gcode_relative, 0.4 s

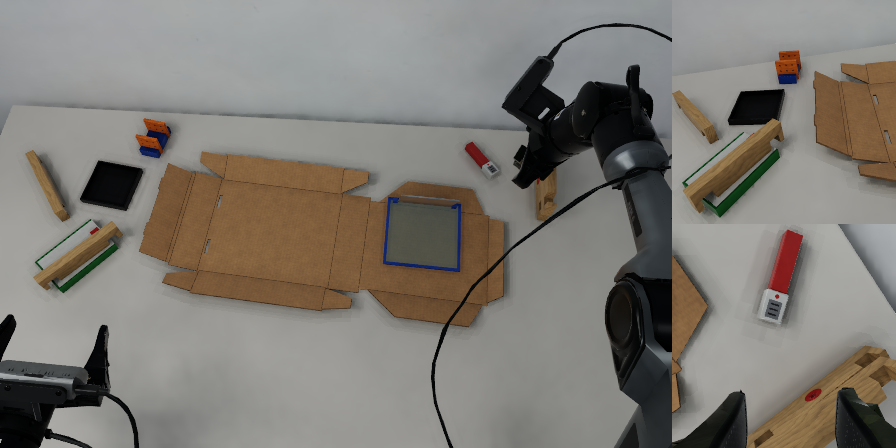R 502 -285 130, 38 7 -92, 77 -58 27, 37. L 181 305 178, 96 4 -29, 0 -99 -16, 99. Camera 14 -31 821, 45 3 -89, 6 -100 0

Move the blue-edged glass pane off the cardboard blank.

T1 G91 G1 X-18.1 Y39.3 Z7.2 A0.1 B-1.0 C10.6 S48.7
